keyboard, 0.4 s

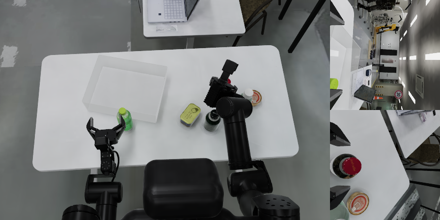R 268 1101 657, 35 70 63, 87 1 -49, 76. L -224 1065 498, -9 -7 99, 100 -1 9, 107. Camera 1243, 1 90 44, 100 -1 0

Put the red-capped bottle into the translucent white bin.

R> d10 f21 w18 x1
